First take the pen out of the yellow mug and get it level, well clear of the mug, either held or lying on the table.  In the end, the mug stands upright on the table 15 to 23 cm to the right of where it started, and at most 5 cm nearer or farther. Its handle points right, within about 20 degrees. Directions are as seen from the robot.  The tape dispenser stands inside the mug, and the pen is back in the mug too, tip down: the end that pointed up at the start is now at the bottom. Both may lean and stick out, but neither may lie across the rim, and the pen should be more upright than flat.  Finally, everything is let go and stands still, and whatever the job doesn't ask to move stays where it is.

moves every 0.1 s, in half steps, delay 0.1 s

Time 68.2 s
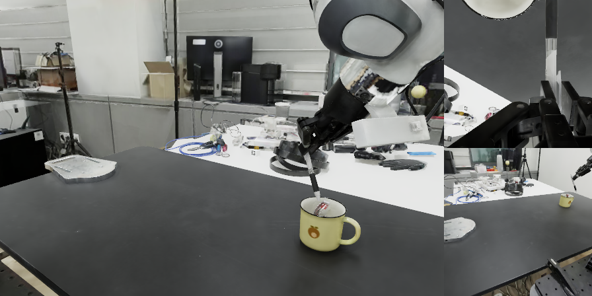C517 R544545403469573560409496458013e471438315

R539498551538500507490
R536500546534500506490
R532500540529500504490
R533498534527502503490
R532496530527502501490
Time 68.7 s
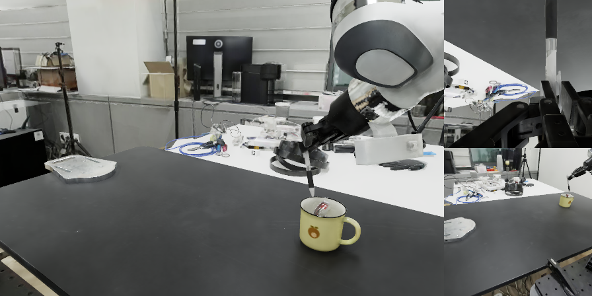C517 R545547409464564568410496457013e477446314

R532496528525502501490
R530496527525502501490
R529496523523502502490
R528494519520502500490
R527492515518502498490
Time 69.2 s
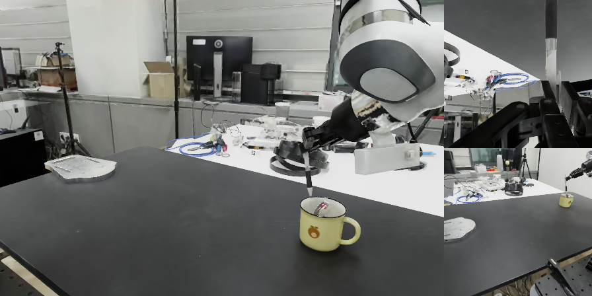C517 R546548412462559571410496456013e480450314

R527490511516504497490
R524488509516504497490
R524488509513504495490
R524488507513504495490
R522492506511502496490
